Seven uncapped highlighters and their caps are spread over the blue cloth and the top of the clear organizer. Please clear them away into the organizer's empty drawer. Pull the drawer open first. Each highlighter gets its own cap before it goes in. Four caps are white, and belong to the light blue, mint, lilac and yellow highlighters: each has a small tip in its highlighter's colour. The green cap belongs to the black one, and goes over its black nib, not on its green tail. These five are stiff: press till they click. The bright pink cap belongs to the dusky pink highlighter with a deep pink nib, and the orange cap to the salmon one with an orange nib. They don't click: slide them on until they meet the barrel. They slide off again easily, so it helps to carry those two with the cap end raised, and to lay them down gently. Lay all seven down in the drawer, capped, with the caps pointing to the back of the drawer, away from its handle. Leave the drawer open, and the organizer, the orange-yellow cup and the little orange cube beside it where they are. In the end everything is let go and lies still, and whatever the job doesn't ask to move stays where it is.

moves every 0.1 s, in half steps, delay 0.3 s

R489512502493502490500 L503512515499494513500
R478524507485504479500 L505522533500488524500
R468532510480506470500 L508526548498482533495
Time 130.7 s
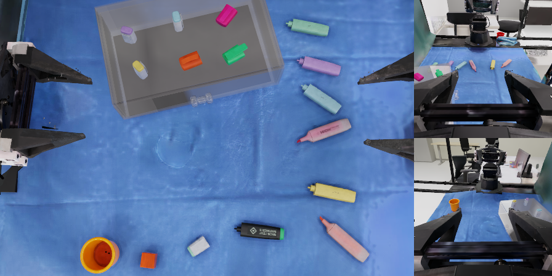C576 R542622287400504498497494600070 L456626289599513497498498400069

R460526513476508468500 L511522555498478536495
R459526514476512468500 L513522554495478539495
R458526517476514468500 L512522553495480539500
R458524517476516468500 L511520551495480539500
R458526517476518468500 L509518549494480541500
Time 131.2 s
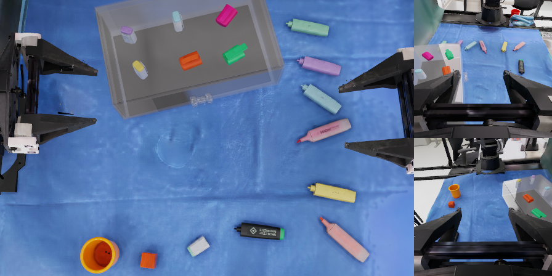C576 R536632288404527499502508600070 L457634298592538508510497401064

R456526518481518469500 L509518549491480540495
R456524518484518470500 L509518549491482540495
R456524518484520470500 L509516549490482538495
R455522516484524472500 L508516548490482538500
R455524516485526471500 L510514546490482538500
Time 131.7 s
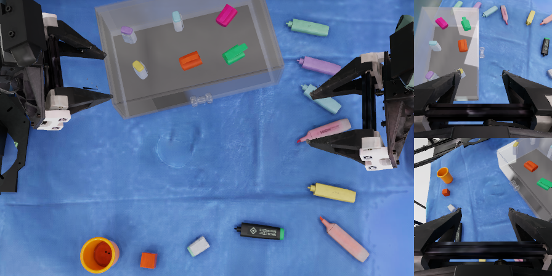C576 R528642290416554504519524595070 L458642308573567517525498403059

R452524515488524472500 L510514546490482538500
R453524513489524473500 L510514546489482537495
R452524511490528475500 L509512545489484534495
R452522511493530476500 L507500532494490519500
R451522509494530477500 L504492517497494507500
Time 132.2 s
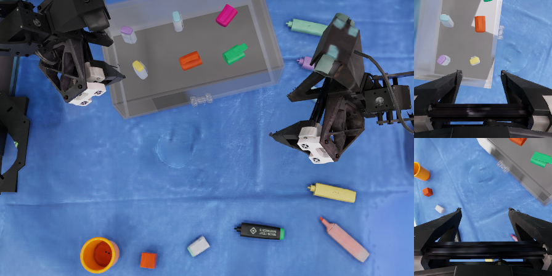C576 R520652294434574511545527585070 L459648317545588518537500407055

R450522512497532478500 L505486507
R450522512498532479500 L503484505
R450522512502534482500 L503484505
R449522513503536483500 L506482505
R447520512505538487500 L503488505
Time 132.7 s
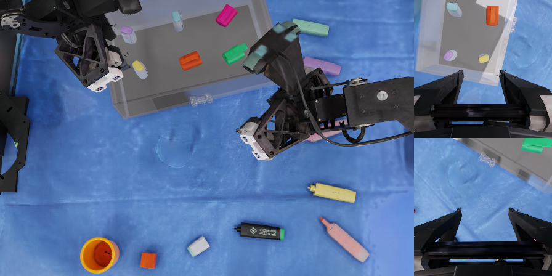C576 R511663297457588521571518568070 L459651320534592516541501409053

R450518512508536490500 L502490503
R464502508507522495500 L500494500
R467496508509520499500 L500494500
R467494508508522502500
R466494506510522500500
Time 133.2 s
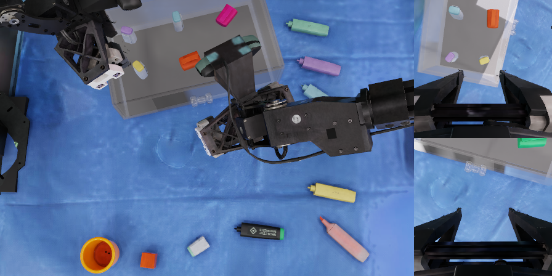C576 R502673300478592533588505547070 L460649321536592517542501409053

R472486505507516503500
R476482504507512503500
R476480504506510505500
R479480505506512505500
R479480505506512505500
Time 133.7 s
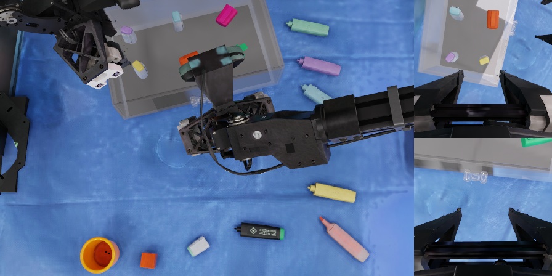C576 R498678301487591540594499533070 L460649321536592517542501409053

R478478503506510505500
R478478503506510505500
R482474502505506507500
R486470500503502508500
R488466501503500508500
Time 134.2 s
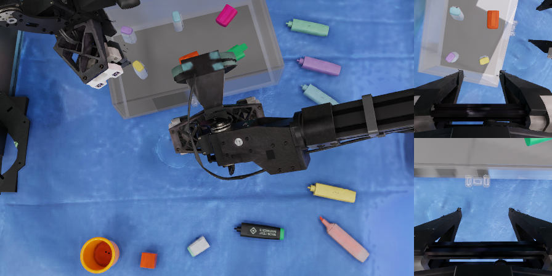C576 R495681302492589544597497525070 L460649321536592517542501409053

R488464501503500508500
R488466501501500509500
R490466500500500507500
R492470498500500507500
R493472500502500506500
R494478499
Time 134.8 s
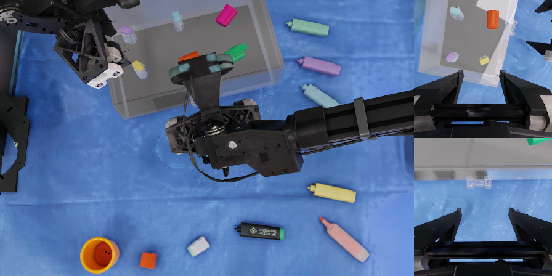C576 R494681302492589545597496523070 L460649321536592517542501409053

R497488499
R500494500
hold
hold
hold
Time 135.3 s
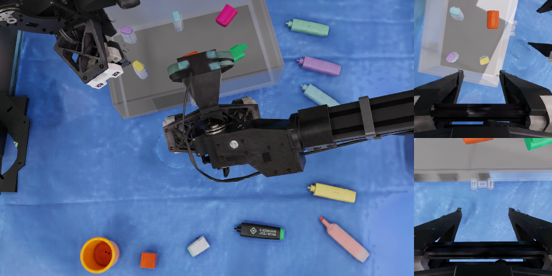C576 R493678302490588546597499524070 L460649321536592517542501409053

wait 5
R494516516
R490534531
R486550546
R487566559498502497500
R491558554
R493542546
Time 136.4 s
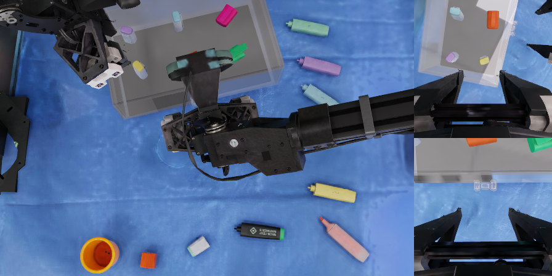C576 R491681305488588545597501524070 L460649321536592517542501409053

R495528525
R497522514
R500518507499500496493
R500518507501500497493
R502518506501500497495
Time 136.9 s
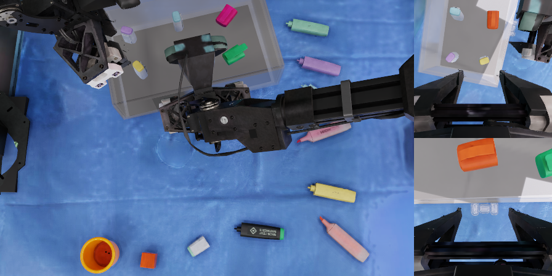C576 R490685312489589545597501523070 L460649321536592517542501409053

R502518506
R502514506
R501508504
R499502503499500498465
R499500503500500500465
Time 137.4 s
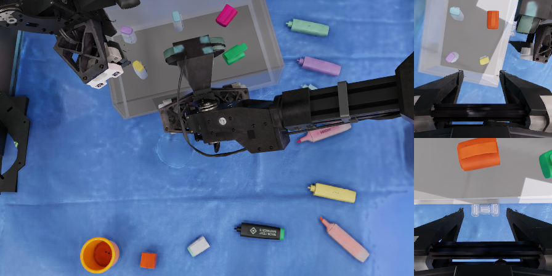C576 R490687312489589545597500523063 L460649321536592517542501409053

R501500502500500500477
R501500502500500500488
R501500502500500500488
R501500502500500500488
R505500482 L502508499494496509500
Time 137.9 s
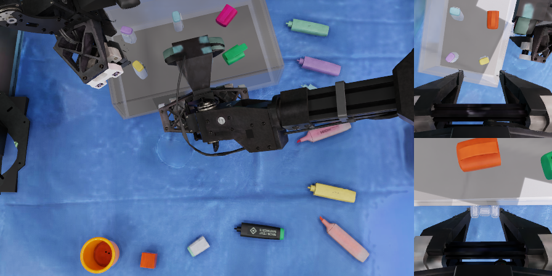C576 R490687312490589545597500523041 L460649321536592517542501409053

R510500464499502498490 L504516499488490518500
R516502438 L506526498482486527500
R520502416 L506530498477484530500
R524500404 L504530499477482533500
R526502400 L504530502478480535500
R526500400 L504530499478482535500
R527500402 L503530498478482535500
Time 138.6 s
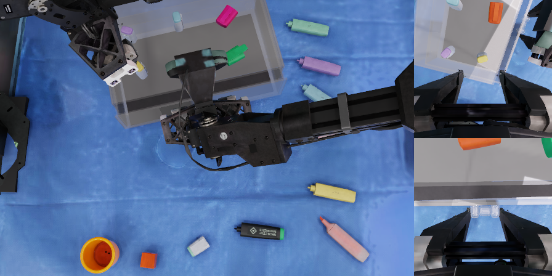C576 R492687304490588546598499522041 L461653321518598508551497414053

R521500428 L502520499484488523500
R519500436 L500516500487490521500
R521500442 L502516499487490521500
R521500442 L502516499487490521500
R518498449 L499510498490492514500
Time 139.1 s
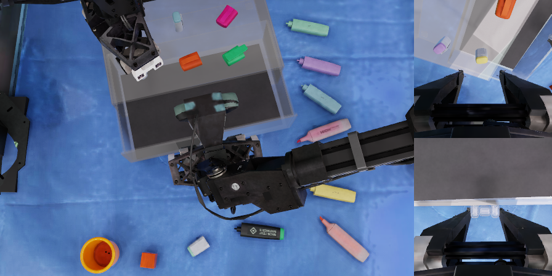C576 R495687289490588546598499522041 L462657321498600496560498420053

R516498455 L497508499492492513495
R515500461 L497508499492494513495
R516500463 L499508498493494512500
R514500464 L499506498495494511500
R514500464 L498506501494494509500
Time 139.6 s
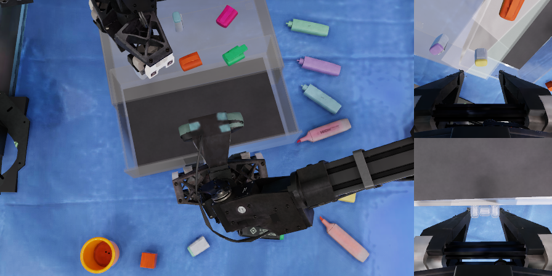C576 R497687282490589545598500522041 L463660321487598488564499424049

R514498467 L497506499494496509500
R512500468 L497506499494496509500
R511500470 L496502498497496507500
R510498476500498500526 L496500498499496506500
R509498482500498500526
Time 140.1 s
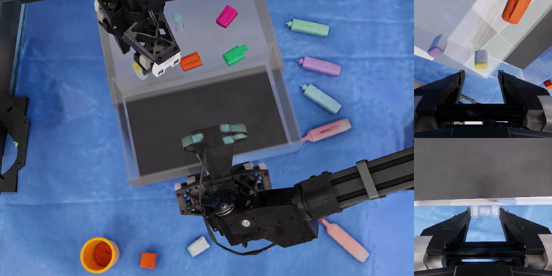C576 R498688278490588546597500522041 L464662321482597484566501425048

R507498485500498500519 L497500499
R508498490 L494500499
R508498490 L497500499
R506498491
R504496495
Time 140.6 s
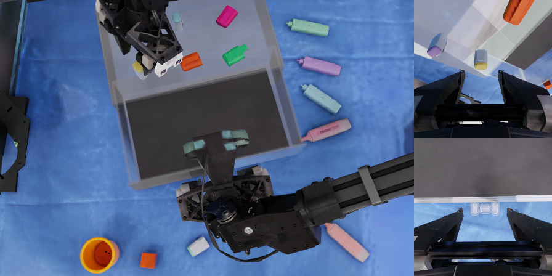C576 R498688276490589545597500523065 L464662321480597484567501426048

R502496496
R500496500
R500496500
hold
hold
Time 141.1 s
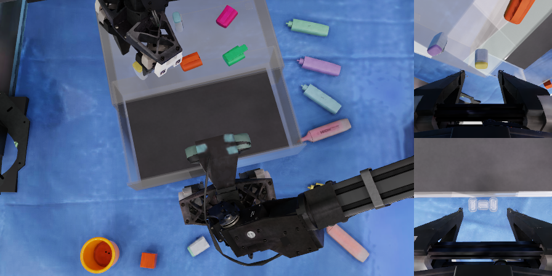C576 R499688275490588545597499523065 L463662321480597483568502426048

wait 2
R501472477500498500500
R504442456502496499500
R528450459502480496500
R550472473502464496500
R569500494502456496496
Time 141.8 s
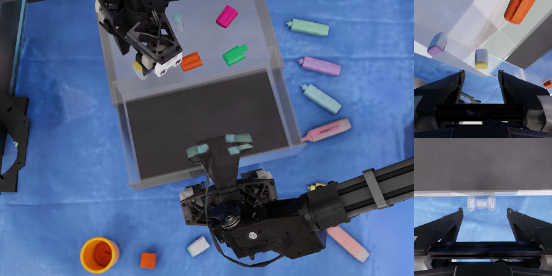C576 R500684273491588546597498523065 L463662321480597483568502426048

R573512504504454495500
R575516504504454495495
R575518504504452495500
R577520506502452496500
R577520503499452496500
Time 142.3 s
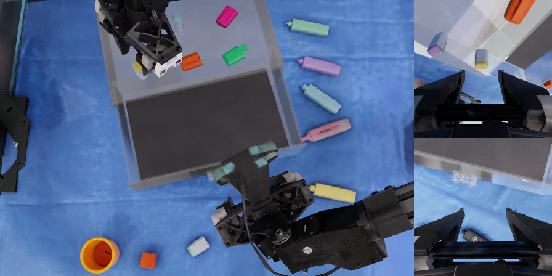C576 R514681269480588543586495551061 L463662321480597483568502426048

R579522502499452496495
R579522502499452496495
R580524504498452497494
R578524505498454497500
R553522503501470497500
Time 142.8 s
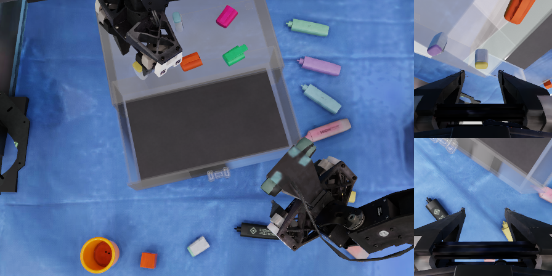C576 R531683270467589532562495578056 L463662321480596483568502426048

R547522502501474497500
R547522502498472497500
R548522503498472497500
R536520502499480496500
R531520503501484497495
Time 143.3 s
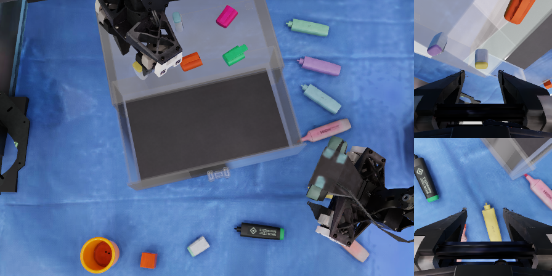C576 R544685270459589520540497592053 L463662321480596483568502426048

R530520501501486497495
R527518501501486497500
R526518502501488494500
R523518501501488494500
R523518501501490494500
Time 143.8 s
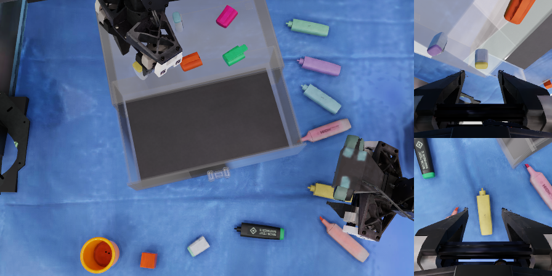C576 R550686271456589513528500596049 L463662321480596483568502426048

R523518501501490494500
R518518502501492494500
R513518501501496494500
R508516502501498494500
R508516504504498495500
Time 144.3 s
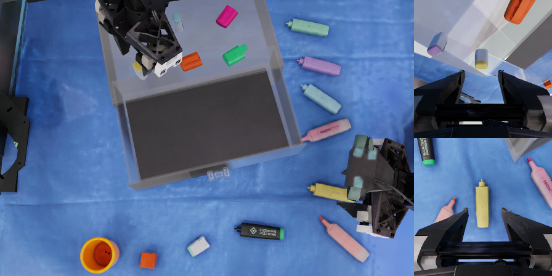C576 R553687271455589509521501598049 L463662321480596483568502426048

R507516503504500495500
R507516503503500493500
R507514503503500493500
R504508502
R501506502
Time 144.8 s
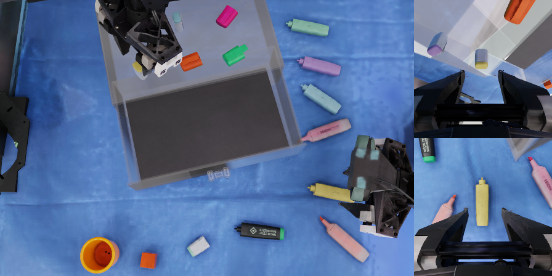C576 R554687271455589509520501598049 L463662321480596483568502426048

hold
hold
hold
hold
R491508494 L499526498
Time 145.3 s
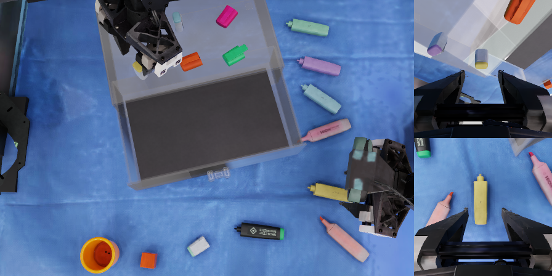C576 R555689271457590509520499598049 L463662321480596483568502426048

R487518487499502503500 L499552498499496498500
R485528489 L496556498
R483528490 L495544496
R485524493 L493526497
R487518495 L493516497
R490510500500498500494 L494508499498500501494
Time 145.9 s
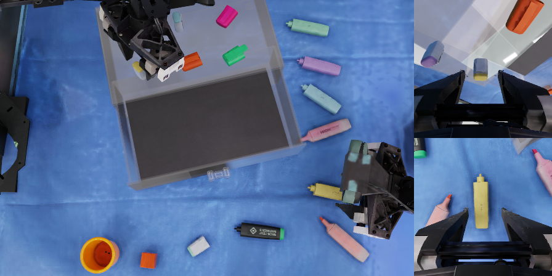C576 R553694270457590510522499598049 L464669321481597483569501428048

R492502498498500501494 L495508496499500503494
R493498500 L495508496
R494496502 L496506498
R494498502 L498502497
R494498502
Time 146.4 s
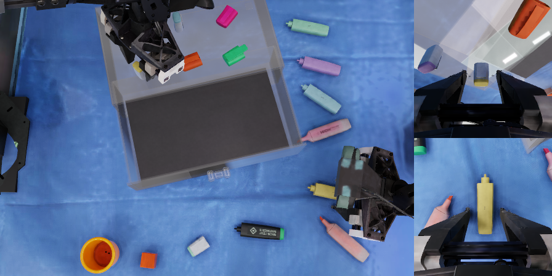C576 R553696269457590509520500598044 L463670321481597483569501428043

R496498501501502502460 L500500500500502500460
R497498499501500502460 L502500499500502500460
R497498499500500500470 L500500500500500500471
R499498498500500500478 L500500500500500500479
R499498498500500500478 L502498499500500500479
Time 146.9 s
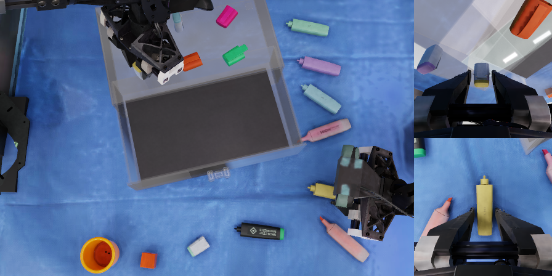C576 R552696270457590510521500598022 L463670321480597483569501428021

R500500500500498500478 L500500500500502500479
R495474496497496509490 L504480499505502487490
R489448495494494516490 L509462503511502473490
R481428504498494518490 L515456497517506462490
R479426515501494516490 L517462489521510456490
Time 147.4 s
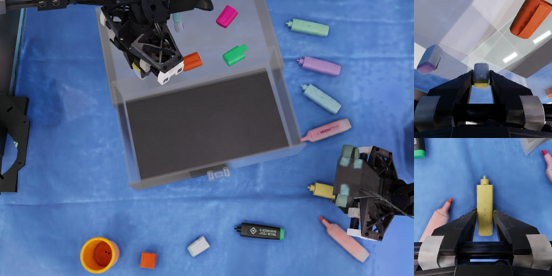C576 R551695269456589509521501598022 L463671321481597483569501428021

R473428524502498513490 L520478479520514455490
R465424519501498512482 L520488472520516455490
R462426519501498509494 L520496469520518455490
R459428518500498507494 L520496469521518456490
R454438522499500503494 L522494468521520456490
